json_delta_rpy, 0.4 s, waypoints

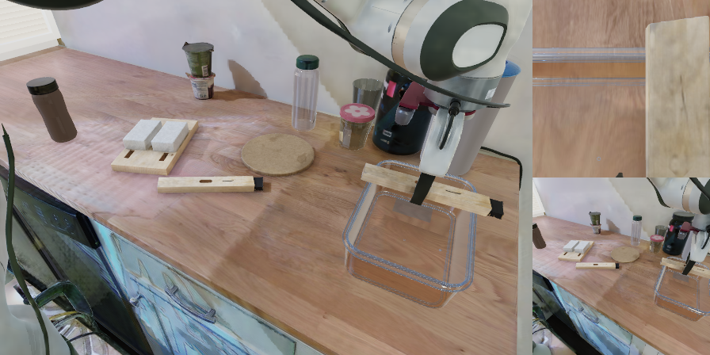R 534 -365 93, -1 0 -100, 100 2 -1, 55. Camera 1 -349 468, 68 40 -62, 49 -87 -1

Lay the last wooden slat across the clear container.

{"arm": {"position": {"x": 0.4, "y": 0.4, "z": 42.7}, "rotation": {"roll": 0.0, "pitch": -0.1, "yaw": 0.0}, "grip": 0.70}}
